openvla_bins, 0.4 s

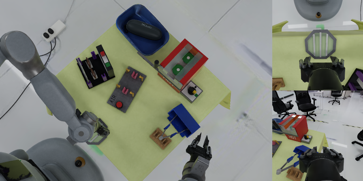R 260 175 1249, 33 -51 80, 90 43 -9, 22. L -153 150 1441, 15 7 99, -68 -71 16, 80. Camera 1448, 0 -22 -98

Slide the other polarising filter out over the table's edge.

128 128 128 128 128 128 56 125 130 128 128 128 128 200
